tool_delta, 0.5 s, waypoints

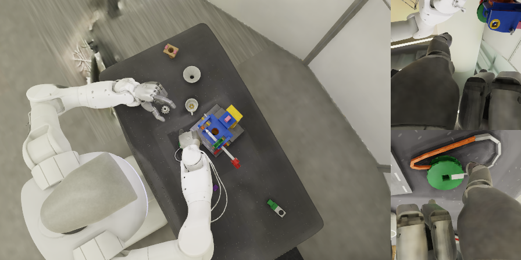R -51 1283 142, 0 100 0, -2 0 -100, 76, tips -58 -54 199, -56 -142 198, -23 -77 97, -4 -81 91, 15 -88 82. L -109 1036 236, 75 16 -64, 54 -71 46, 73, tips -54 57 200, -53 143 199, -21 75 100, -1 76 94, 18 83 84. Camera 1322, 0 99 16, 100 0 0

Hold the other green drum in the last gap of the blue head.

R500500517500500499502t500499500i500500500 L500500500500500500503t500500500i500500500
